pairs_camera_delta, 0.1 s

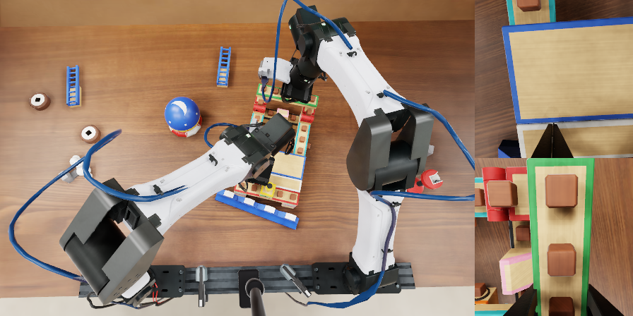R 133 -163 774, -17 25 95, 23 -93 28, 31. L 28 28 728, 4 14 99, 96 28 -8, 0. Camera 780, 0 -30 -95

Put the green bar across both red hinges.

R: grip=+17 | L: position x=-4 y=+5 z=+8 rotation rx=-1.0 ry=-0.5 rz=+0.2
